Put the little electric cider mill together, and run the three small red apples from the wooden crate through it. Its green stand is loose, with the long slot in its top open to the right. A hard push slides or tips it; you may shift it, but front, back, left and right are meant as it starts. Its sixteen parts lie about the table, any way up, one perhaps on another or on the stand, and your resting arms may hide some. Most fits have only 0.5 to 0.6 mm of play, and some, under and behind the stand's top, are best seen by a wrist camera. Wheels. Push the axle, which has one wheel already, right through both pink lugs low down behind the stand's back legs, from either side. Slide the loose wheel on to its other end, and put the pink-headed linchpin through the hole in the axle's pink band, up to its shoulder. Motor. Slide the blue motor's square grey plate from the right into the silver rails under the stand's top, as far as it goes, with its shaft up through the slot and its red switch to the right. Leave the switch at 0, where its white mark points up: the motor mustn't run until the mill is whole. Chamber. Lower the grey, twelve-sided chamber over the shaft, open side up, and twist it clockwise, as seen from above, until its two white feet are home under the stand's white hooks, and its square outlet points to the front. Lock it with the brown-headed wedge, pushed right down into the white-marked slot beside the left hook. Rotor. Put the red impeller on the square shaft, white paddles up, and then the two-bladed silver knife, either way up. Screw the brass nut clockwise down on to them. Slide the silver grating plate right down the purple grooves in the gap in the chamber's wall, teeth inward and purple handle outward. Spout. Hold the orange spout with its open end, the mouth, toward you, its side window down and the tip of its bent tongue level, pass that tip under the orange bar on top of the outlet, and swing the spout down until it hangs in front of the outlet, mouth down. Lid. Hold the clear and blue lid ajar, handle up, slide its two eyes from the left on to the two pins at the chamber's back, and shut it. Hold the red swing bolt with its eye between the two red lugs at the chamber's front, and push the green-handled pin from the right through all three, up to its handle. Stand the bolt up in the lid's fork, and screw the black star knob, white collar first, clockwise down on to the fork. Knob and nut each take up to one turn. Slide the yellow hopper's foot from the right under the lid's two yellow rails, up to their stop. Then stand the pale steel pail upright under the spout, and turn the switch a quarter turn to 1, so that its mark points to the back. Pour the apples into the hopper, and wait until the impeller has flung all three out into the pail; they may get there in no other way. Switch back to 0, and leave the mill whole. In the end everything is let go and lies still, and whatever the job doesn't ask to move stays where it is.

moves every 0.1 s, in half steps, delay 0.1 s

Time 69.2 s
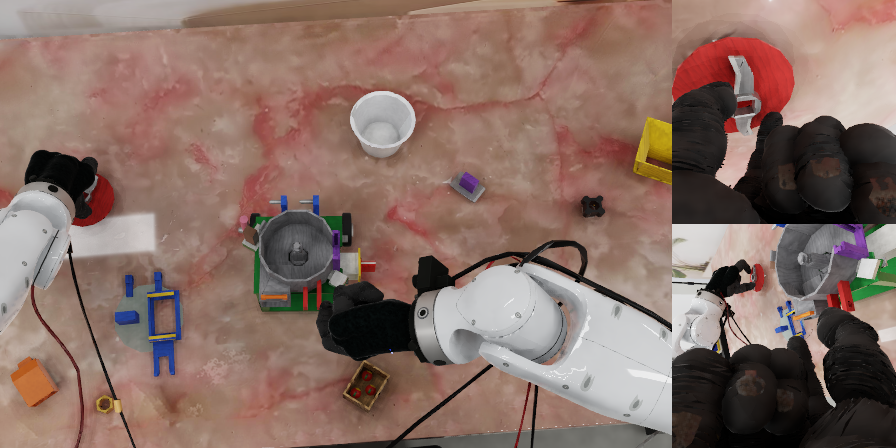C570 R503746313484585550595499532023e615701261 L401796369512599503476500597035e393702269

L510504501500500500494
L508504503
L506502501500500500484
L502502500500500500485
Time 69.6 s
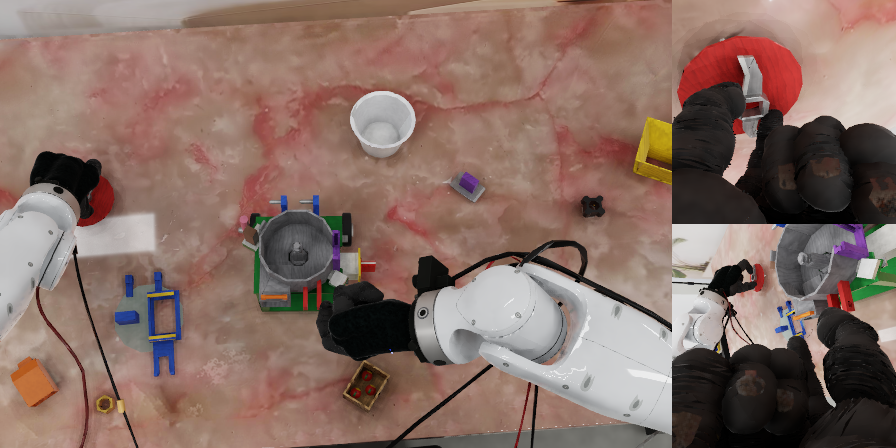C570 R503746313484585550595499532023e615701261 L402797369512599504476499597024e393703269

L500500500498500500494
L500500500498500500494
L500500500500500500494
L500480500500500500504
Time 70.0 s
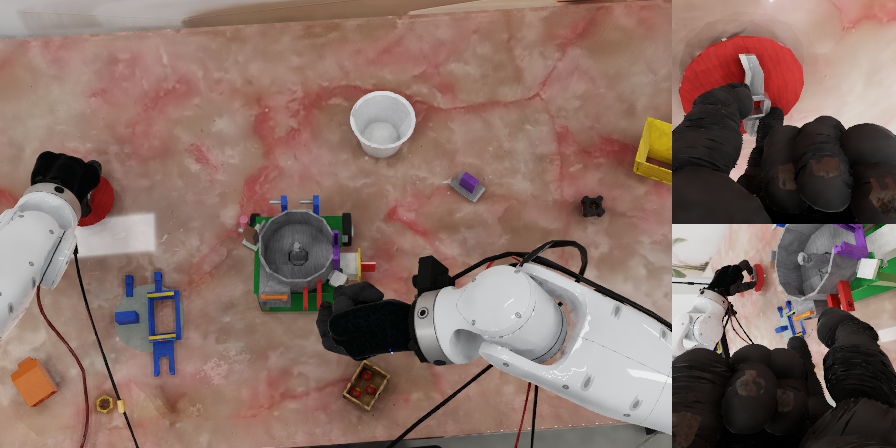C570 R503746313484585550595499532023e615701261 L403797369512599503476500597021e393703269

L500458500
L500450504
L502454504
L502474502
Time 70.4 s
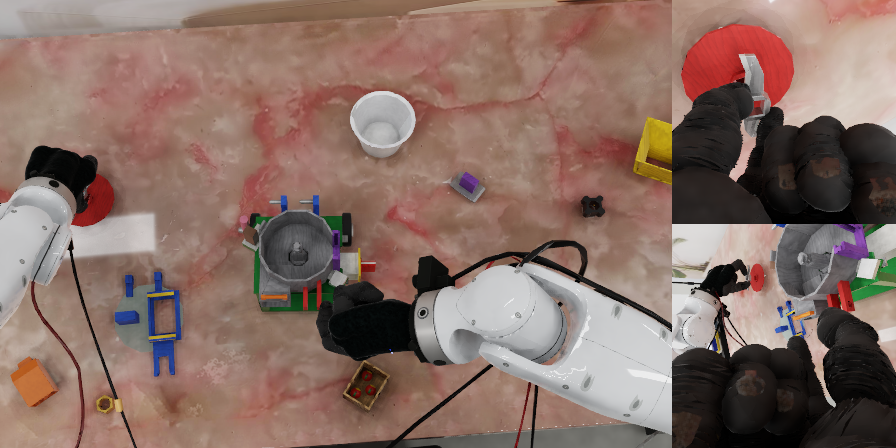C570 R503746313484585550595499532023e615701261 L403791369512599503476500597021e391700268

L500488504
L500496502
hold
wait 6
L528504497
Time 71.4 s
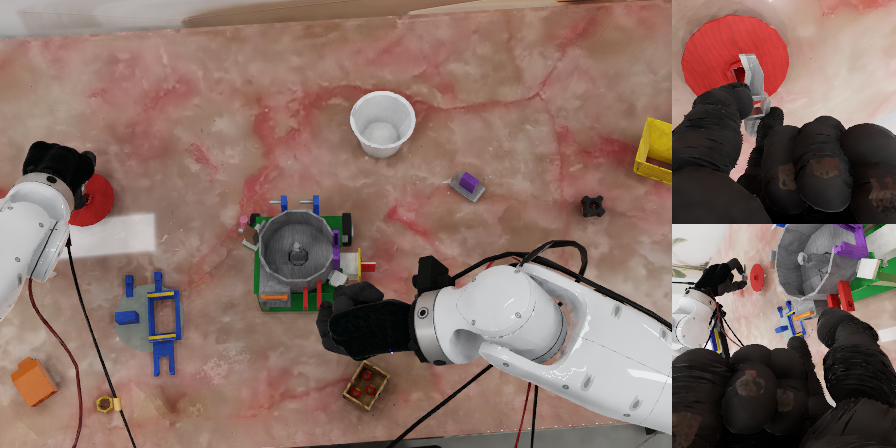C570 R503746313484585550595499532023e615701261 L403789369512599503476500597021e390698268

L557508493
L602514487
L624520481
L622520481
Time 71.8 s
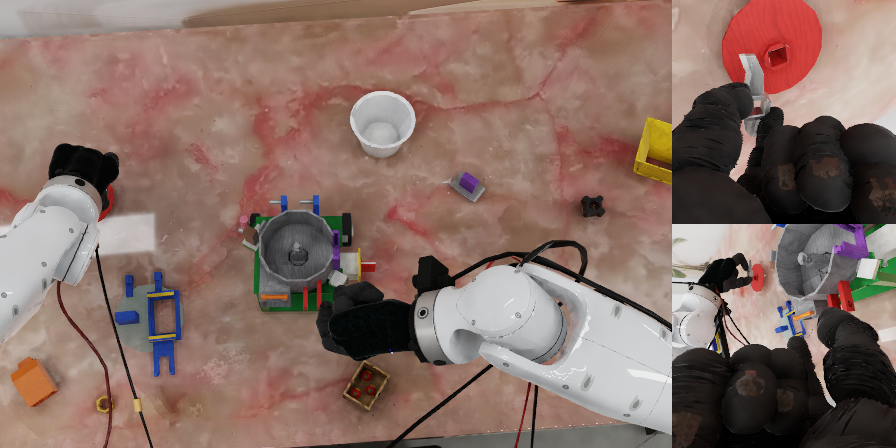C570 R503746313484585550595499532023e615701261 L415790368511599504475499597021e392700269

L606520484
L571526488
L549534488
L519548492
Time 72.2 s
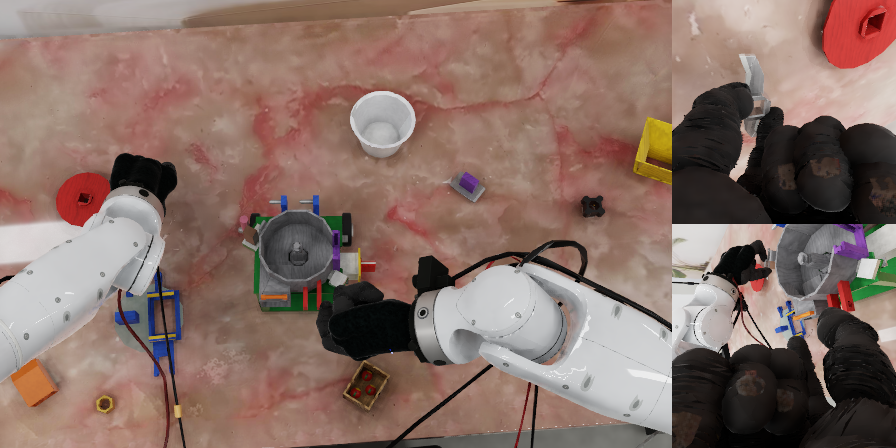C570 R503746313484585550595499532023e615701261 L433793366512599504476500597021e398703273

L506558497
L500548496
L501532494e512524495
L500514496e505516494
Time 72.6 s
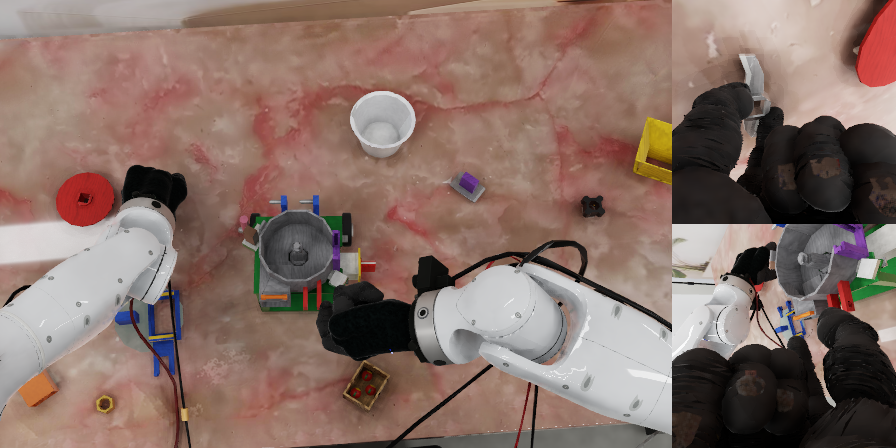C570 R503746313484585550595499532023e615701261 L434801366512599504476499597021e402708274

L502508496
L502504498
hold
hold
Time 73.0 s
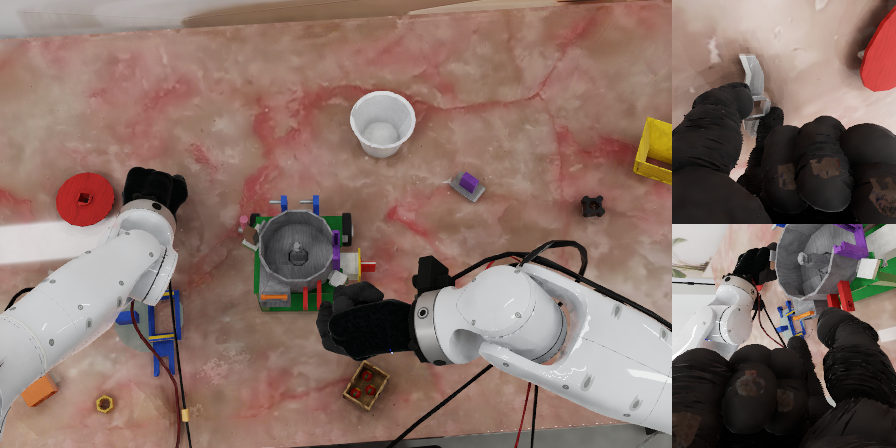C570 R503746313484585550595499532023e615701261 L434803365512599503476500597021e402709273

hold
hold
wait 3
L500500500500500500514
L500500500500500500507
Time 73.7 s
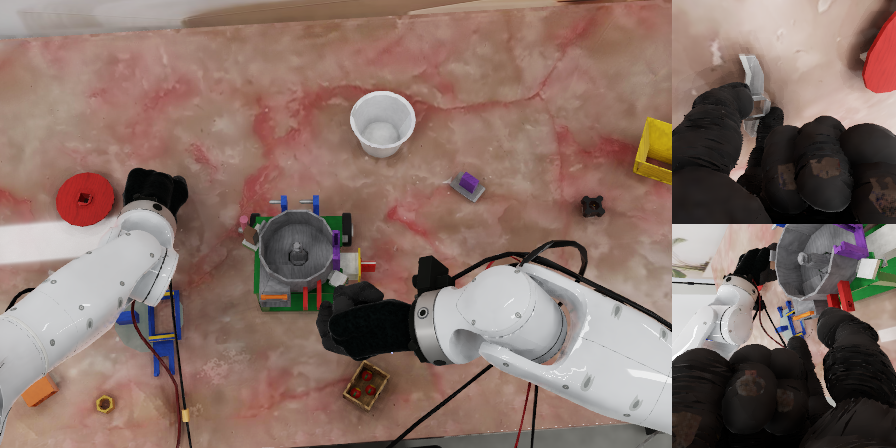C570 R503746313484585550595499532023e615701261 L434803365512599503476500597021e402710273

hold
hold
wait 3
L496498500500500500510
L492496499500500500510
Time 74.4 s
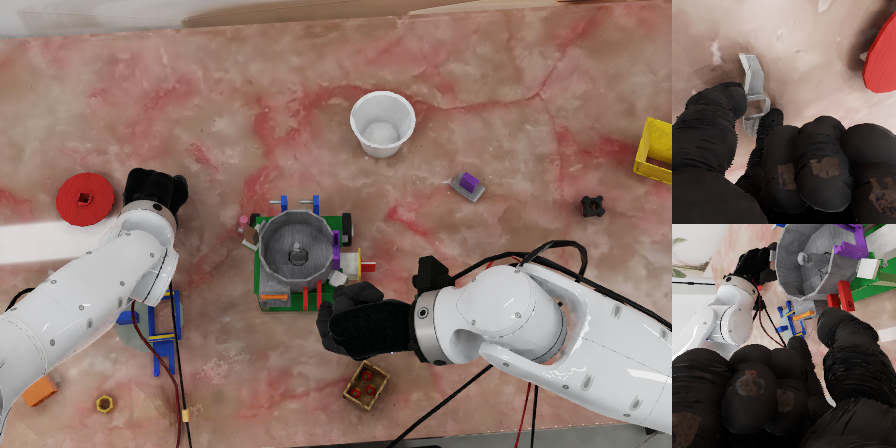C570 R503746313484585550595499532023e615701261 L434803365512599503476500597027e402709273

L492488499500500500510
L494482499500500500506
L500462502
L502446502
